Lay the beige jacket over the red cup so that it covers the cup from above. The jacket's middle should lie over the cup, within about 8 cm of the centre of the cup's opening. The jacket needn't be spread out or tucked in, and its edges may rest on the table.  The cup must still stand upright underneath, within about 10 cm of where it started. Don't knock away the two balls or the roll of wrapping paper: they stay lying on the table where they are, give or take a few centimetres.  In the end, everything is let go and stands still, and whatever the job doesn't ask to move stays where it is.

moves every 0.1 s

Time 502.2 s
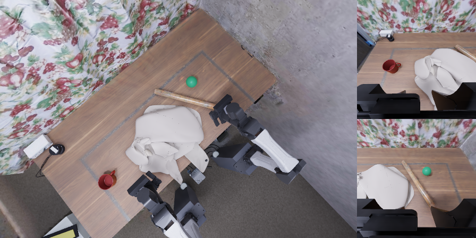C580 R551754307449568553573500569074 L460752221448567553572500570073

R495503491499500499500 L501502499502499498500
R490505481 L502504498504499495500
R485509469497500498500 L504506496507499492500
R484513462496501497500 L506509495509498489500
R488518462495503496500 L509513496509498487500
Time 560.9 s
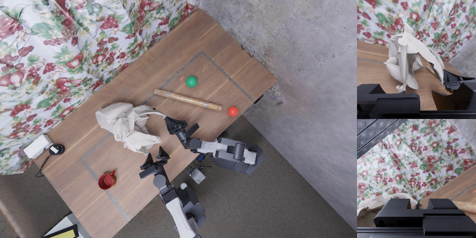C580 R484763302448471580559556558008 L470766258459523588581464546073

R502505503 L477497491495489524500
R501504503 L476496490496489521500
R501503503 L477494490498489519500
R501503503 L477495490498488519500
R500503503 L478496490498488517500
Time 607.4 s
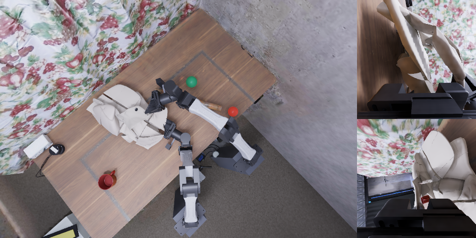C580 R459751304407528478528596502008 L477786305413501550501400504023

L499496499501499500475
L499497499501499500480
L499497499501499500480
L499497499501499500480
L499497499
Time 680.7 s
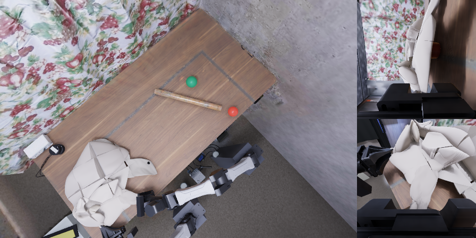C580 R450794189418557492491500600042 L399780159446502584506600501012

R502503501501500499460
R502503501502499499460
R502503501502499499460
R502503501
R502503501
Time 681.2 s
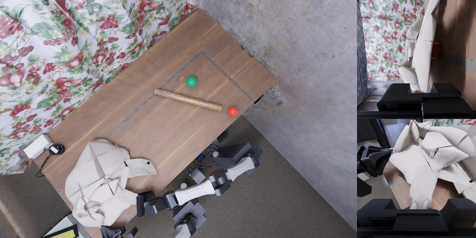C580 R450794189418557493491500600041 L399780159446502584506600501012

R502503501
R502503502
R502503502
R502503501
R502503501
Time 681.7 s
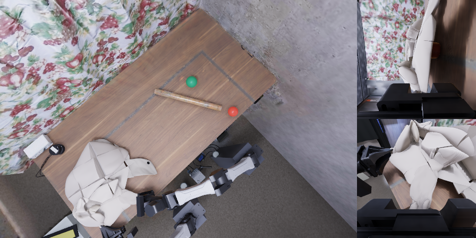C580 R450794190418557493491500600041 L399780159446502584506600501012

R502503501
R501503501
R502503501
R502503501
R502503501
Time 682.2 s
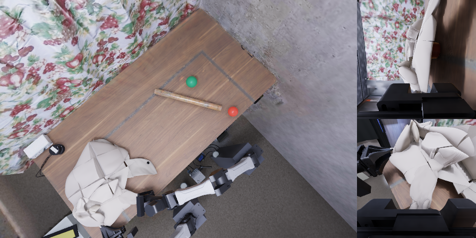C580 R450794190418557493491499600041 L399780159446502584507600501012

R502502501
R502502501
R502502501
R502502501
R502502501
R502502500
R502502500
R502502500
R502496501500500500490 L500496500
R502491501500500501490 L500493500
R502481501500500504490 L499488500
R502471500499500505490 L499482500
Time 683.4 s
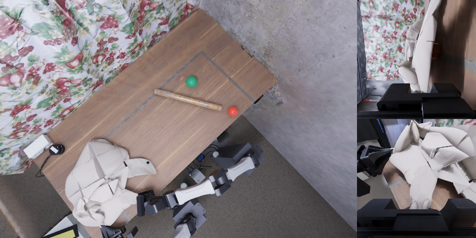C580 R450794190417556493491499600041 L399781159447503585508600502012

R501459501499501508490 L499474501
R500448501499501510490 L498466500498499502490
R498438501498500513490 L497461500497498503490
R496431501498500515490 L495458500497498504490
R493426502498500517490 L492456501496497505490
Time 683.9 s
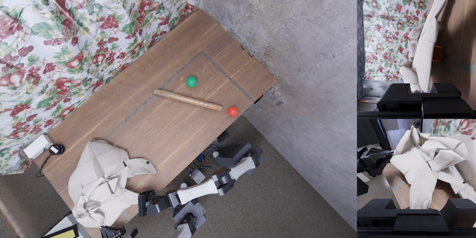C580 R451788191415553492491500600041 L401775160448504586512599503012

R491423502499500519490 L490455502496497505490
R489419504499500521490 L488452504496497506490
R490428502499500519490 L490459502496497506490
R489424503500500520490 L490458502496497506490
R488421505500500522490 L489455503496497506490
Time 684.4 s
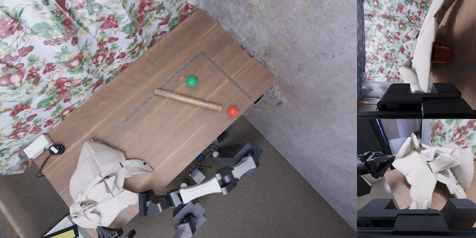C580 R450779192412546492491501600041 L399767162449505586514599502012

R489426504500500521490 L490459502496497506490
R488419507500500523490 L489453505495497507490
R490426505500499520490 L491460502496497507490
R489424507500499521490 L491457503496497507490
R488422509501500522490 L491453505496497507490
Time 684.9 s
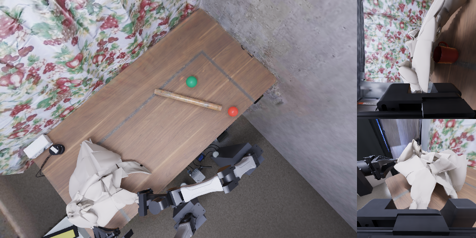C580 R448772194409539491491502600041 L397761164449507586516599501012

R490426507501500521490 L492457504496497507490
R491425507501500521490 L492455504496497508490
R492425507501500521490 L493457503496497508490
R493429505501500520490 L494462501496497508490
R494433504501500519490 L495466500496497508490
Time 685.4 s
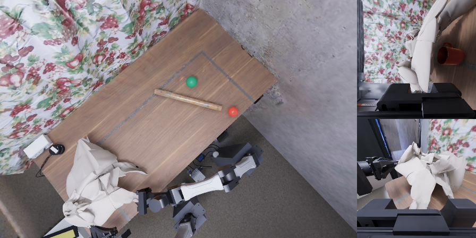C580 R446768196406534491491502600040 L396756167449508586517599500012

R495435503501500517490 L496468498496497509490
R496436502502500517490 L496469498497497509490
R496435503502500517490 L496468498497497509490
R496435503501500517490 L496468498497498510490
R496439502501500516490 L496469498497498509490
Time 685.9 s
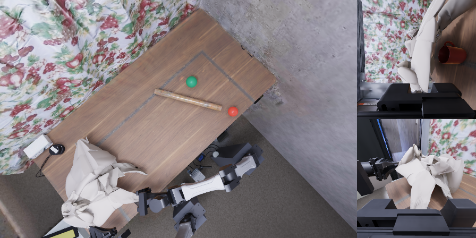C580 R446763196405531490490501600040 L395753167448508585514599499012

R496448502500500514490 L496476499497498507490
R496463501500501511490 L497488499498499504490
R496480500499501507490 L498501499
R496492499498501503490 L499509499
R497496498498501502490 L500511499
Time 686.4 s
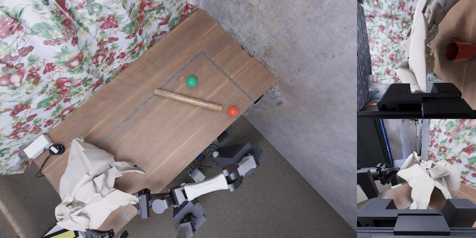C580 R445753197403521490490498599040 L395745166446507584507600497012

R497496499 L500511499
R497498499 L500511500
R498499499 L501511500
R498500499 L501511501
R498501499 L501510501501501497490
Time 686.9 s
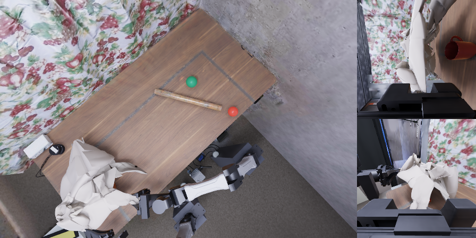C580 R445752197403520491490498600039 L394746166445507584507600496012

R498501499 L502508502
R498502499 L502506502
R499502499 L502505501
R499503499 L502504501
R499503499 L502503501
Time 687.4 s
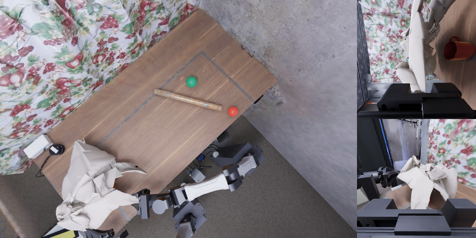C580 R445751197402520491490499600039 L394747166445508583508600496012

R499503499 L502502501
R499503499 L502501501
R499503499 L502500501
R499503499 L501500502
R499503499 L501499502
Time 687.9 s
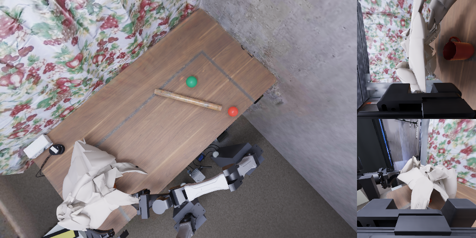C580 R445751197402520491491499600039 L394748166445508583509600497012

R499503500 L501499502
R499503500
R499503500
R499503499
R500502499
hold
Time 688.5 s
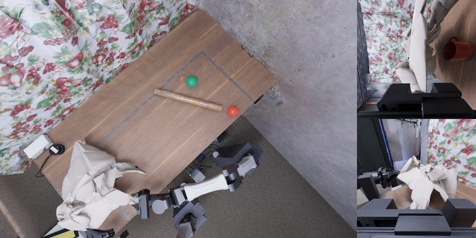C580 R445752197402520491491499600039 L394748166445508583509600497012

hold
hold
R501500496 L503499495501500501490
R502500493500498500490 L505499490501499501490
R504500487500497500490 L508499484501498501490
R505500482500496500490 L511497478500497502490
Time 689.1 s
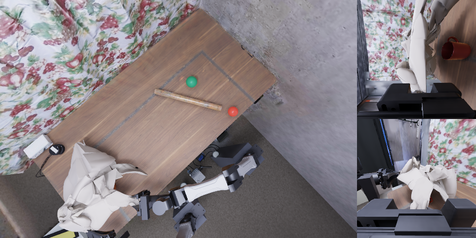C580 R445752195403520490489499599039 L395750163444508582512599499012

R507502478500495500490 L513495473500496503490
R508503475500494500490 L515493470500496505490
R509507475500494500490 L516494469499496506490
R509512476500494500490 L517494470499496508490
R508522480500495500490 L515500477499497509490
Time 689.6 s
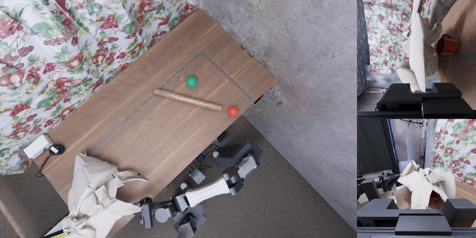C580 R448753185403519484484499599038 L400756150438507578514599503012

R508533484500496499490 L513506483498498509490
R507540490500497499490 L509513491498500508490
R506542495 L506521496499502507490
R504543498 L504524500499502506490
R503542499 L503523501499502506490
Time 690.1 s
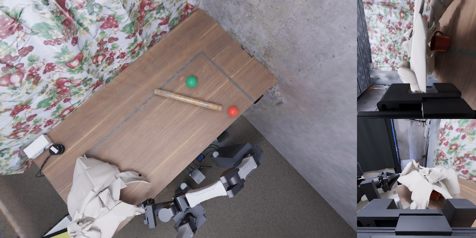C580 R450764182403519481481499598038 L403765145436504577511599504012

R502535498 L502514502498502506490
R503529498 L502509502498502506490
R503526498 L503507502498502504490
R504525499 L504508503498502503490
R504525499 L504510503499502502490
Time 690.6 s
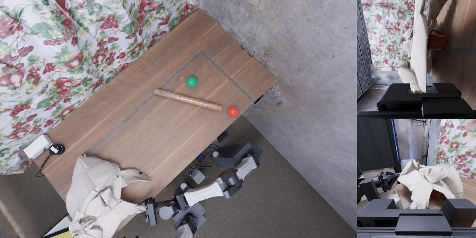C580 R449771182403517481481499598038 L403771145436502577508600503012

R505524499500499497490 L504509504499502503490
R504524500500499496490 L504510504499502502490
R504524500499499496490 L504509504
R504525500499500496490 L504508503
R505526500499500496490 L503509504
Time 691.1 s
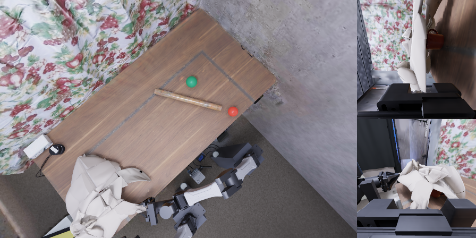C580 R449774181403517481480497598038 L403774144435502576507600503012

R505524500499500496490 L504508504
R505522501498500496490 L504506504
R505521501498500496490 L504503505
R505520501498500495490 L504502505
R505520501498500495490 L504503505
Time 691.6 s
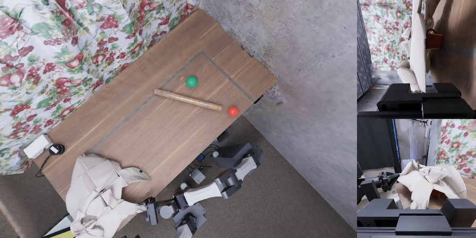C580 R449775181403516481480497598038 L403775144435502576507600503012

R505520501498500495490 L504503505
R505519501498500495490 L503502504
R504517500499500495490 L503501504
R503515500499500495490 L502499504
R503514500499500495490 L502498503
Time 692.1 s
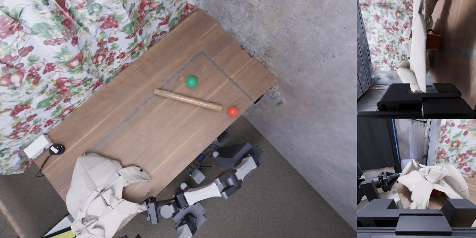C580 R450776181403516481480498598038 L404776145435502576507600503012

R503514500500500496490 L502498503
R503513500500500496490 L502499503
R502512501501500496490 L501499503
R502511500501500496490 L501498503
R502510500501499497490 L501498503
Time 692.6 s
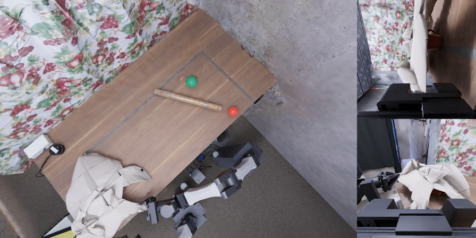C580 R450777181403517481481499598038 L404776145436502576507600503012

R502509501501499497490 L501498502
R502508501 L501498502
R502507501 L501499502
R502507500 L500498502
R501506500
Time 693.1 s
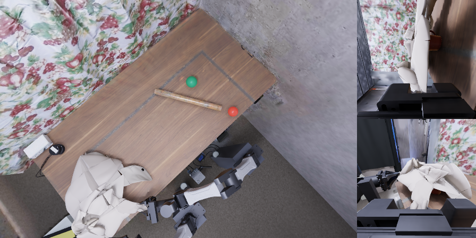C580 R450778182403518481481500598038 L404776145436502577507600503012

R501504500
R501503500
R501502500
hold
hold
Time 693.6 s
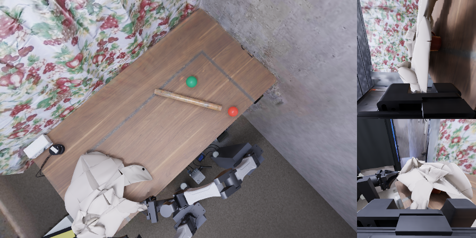C580 R450779182404519481481500598038 L404776145437502578507600503012

L499499499
L499499499
R500505499 L499502499
R500509500 L498505499
R499516500 L498510500
R499520499 L498514500
R499518499 L498512500
R499517499 L498510500
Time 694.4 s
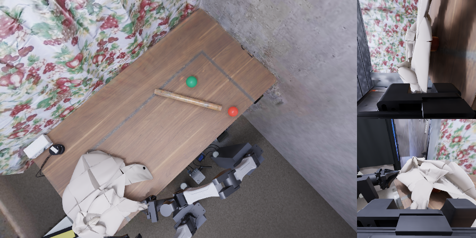C580 R450782182404519482481497598038 L404779146438502578506600502012

R499517498 L498510500500498499490
R499520498 L498511500501498498490
R500521498 L498512500501498497490
R500522498 L498513500501498497490
R501524498498500498490 L498513500501498497490
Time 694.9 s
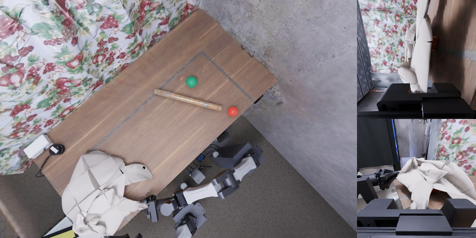C580 R450784182403517482481497598038 L404780146438502578505600502012

R501526498498500498490 L498515500501498497490
R501524498498500497537 L498513500501498497540
R501522498497500497537 L498510500501498498540
R502521497496500497535 L498508500501498498540
R502511499497501498514 L496509494501495497522
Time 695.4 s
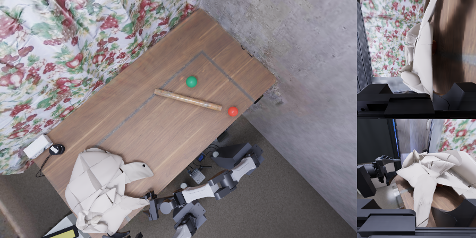C580 R451794182405523481479496598075 L405780150443501582502600500057

R498490499496502502500 L495512488502492494500
R495477499495502504500 L493513485503490494500
R495476498495502505500 L493514484503490493500
R495477498496501505500 L493512486503490493500
R495477498497501505500 L494509488503492495500
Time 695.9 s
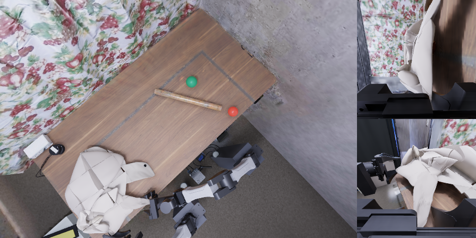C580 R451796182405524481479498598074 L405782149441502581505600501058

R495478499497501505500 L495505490502494496500
R495478499498501505500 L497503493501496498500
R496480499498500505500 L498499496
R497481499499500504500 L499498498
R497484499499500504500
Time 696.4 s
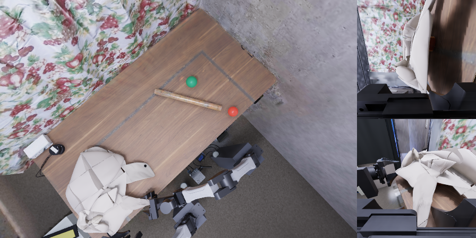C580 R451794182404522481480499598074 L404784147437503578507600503058

R498487499499500503500
R498492500 L500498501
R499497500 L500498501
L500498501
R500502500 L500498501
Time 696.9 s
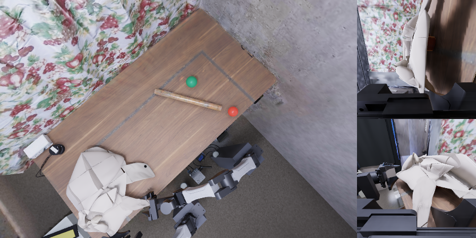C580 R450790181404519481480500598074 L404784147437503577508600503058

R500502500 L500498501
R500502500 L500498501
R500502500 L500498501
R501503500 L500498501
R501504500 L500498501
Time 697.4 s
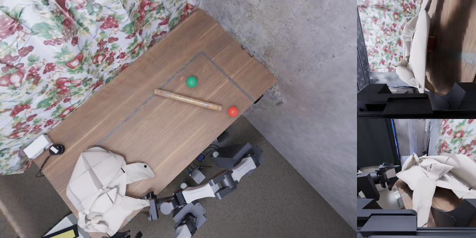C580 R450790181404519481480500598074 L404784147437503578508600503058

R501503500 L500498501
R501503500
R501503500
R501503500
R501503500
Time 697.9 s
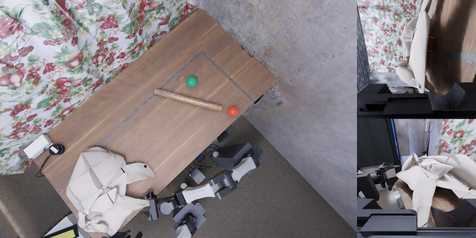C580 R450790181404519481480500598074 L404784147437503578508600503058

R501503500
R501503500
R501503501
R501503500
R501503500
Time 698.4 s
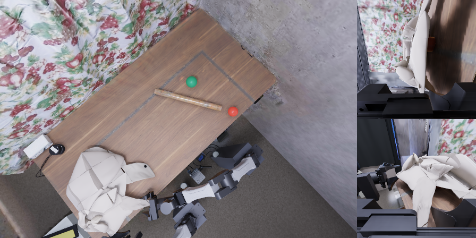C580 R450790181404519481480500598074 L404784147437503578508600503058

R501503500
R501503501
R501503501
R501503500
R502493502501500499500 L502500496499498501500
R504484504501501498500 L505501493499496501500
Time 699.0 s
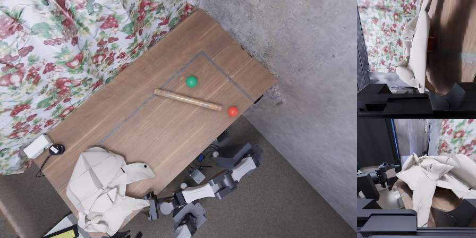C580 R450790181404519481480500598074 L404784147437503578507600503058

R511472508501502497500 L507503490498494502500
R517461511501504498500 L509504488498492502500
R528464515500506499500 L510505487497491503500
R536473516500508500500 L509504488497490503500
R535490514501507499500 L507502489496491504500
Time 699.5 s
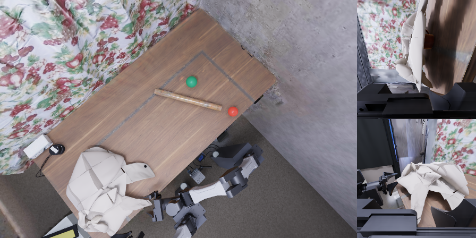C580 R459776186403520485484498599074 L407785143432503573507600503058

R536498512500508500500 L506501488496491504500
R536497514499509502500 L506499487496491505500
R535493516498509503500 L507500487496491504500
R529484514497509506500 L508500487496491504500
R522479511496508507500 L508501487496491503500
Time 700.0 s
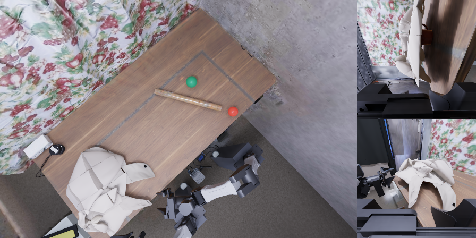C580 R474777190403521493491496600074 L408786140426503568505600501058

R518481510496507507500 L507500487496491504500
R513487507497506505500 L506499489496492504500
R507493505497504503500 L506499489496491504500
R503496503497503502500 L507500488496491503500
R501498502498502501500 L508500487496490503500
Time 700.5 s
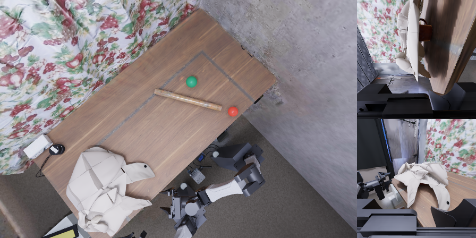C580 R477773192402517496496497600074 L410786137421503562503600499058

R501498502498502501500 L506500489496492503500
R501498502498502501500 L506499490496492503500
R501498502498502501500 L506499490496492503500
R501498501 L508500488496491503500
R501498500 L507499489496492503500
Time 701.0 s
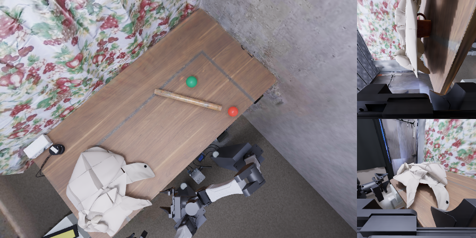C580 R478773193401517498497498600074 L411786134417503556502600497058

L505499492496494503500
L504499495497496502500
L504499497498497502500
L504500497498497501500
L504500497498497501500
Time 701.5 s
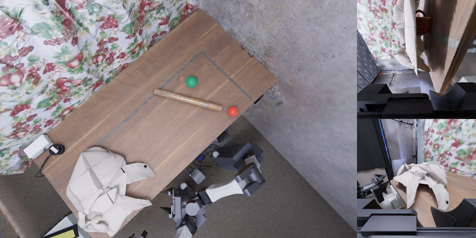C580 R478772193401516498498499600074 L412786133416503554501600496059

L503501497498497501500
L501500498
hold
hold
hold
